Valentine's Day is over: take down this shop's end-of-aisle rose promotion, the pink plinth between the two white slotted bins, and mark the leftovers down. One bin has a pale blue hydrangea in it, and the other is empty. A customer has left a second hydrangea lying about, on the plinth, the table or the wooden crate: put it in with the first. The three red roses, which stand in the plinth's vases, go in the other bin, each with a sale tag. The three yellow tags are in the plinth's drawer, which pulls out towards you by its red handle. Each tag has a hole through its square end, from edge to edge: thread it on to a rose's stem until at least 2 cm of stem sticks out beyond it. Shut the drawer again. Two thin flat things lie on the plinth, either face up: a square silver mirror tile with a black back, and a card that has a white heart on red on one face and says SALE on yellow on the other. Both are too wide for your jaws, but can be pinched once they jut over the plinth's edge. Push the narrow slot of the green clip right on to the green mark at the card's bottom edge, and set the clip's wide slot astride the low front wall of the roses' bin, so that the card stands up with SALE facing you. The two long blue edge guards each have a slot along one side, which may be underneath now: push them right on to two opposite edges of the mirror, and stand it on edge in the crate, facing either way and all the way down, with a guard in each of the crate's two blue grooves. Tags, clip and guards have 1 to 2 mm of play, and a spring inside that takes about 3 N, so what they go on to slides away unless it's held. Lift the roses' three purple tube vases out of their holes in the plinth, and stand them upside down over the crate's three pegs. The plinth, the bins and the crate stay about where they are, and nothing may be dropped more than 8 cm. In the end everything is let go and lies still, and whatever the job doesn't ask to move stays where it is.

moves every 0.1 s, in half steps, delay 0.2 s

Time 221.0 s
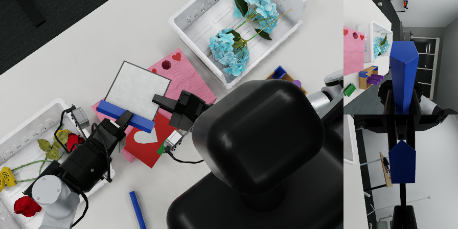C579 R488751312407495537513402518005e607747310 L475747300560523577513403518017e433709191

L502504507
L502504507
L503504510
L503504510
L504504508
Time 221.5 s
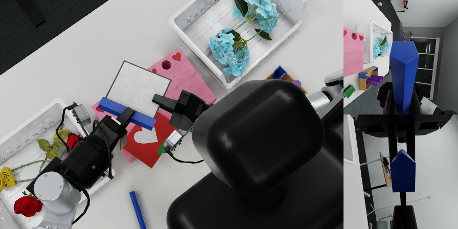C579 R488751311407495537513402518005e607746310 L476747302560523577513403518017e433710193

L502504507
L502502504
hold
hold
hold
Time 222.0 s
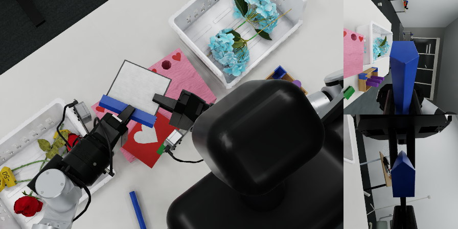C579 R488751312408495538513402518005e607746310 L476748303560523577513403518017e433711194

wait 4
L502502501501500498534
L502502501501500498534
L502502501500500500526
L500500500500500500507
hold
hold
hold
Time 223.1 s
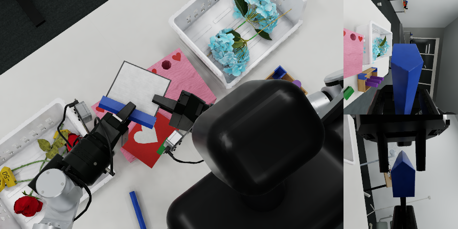C579 R488751311407495537513402518005e607747310 L476748303560522577513402518050e433710193

L491486478
L482470460
L478466449
L479466447
L488482469
L495498489e505498489
Le504508495
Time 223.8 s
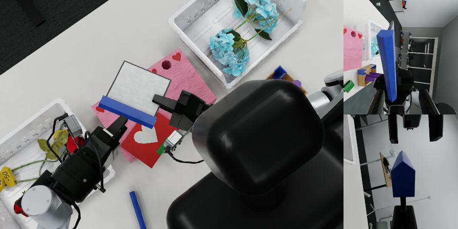C579 R488751311407495537513402518005e607747310 L472740293560522577513402518050e434703185

hold
hold
hold
R500502500543504482496
R500502500585506465496
R498498499594504463496
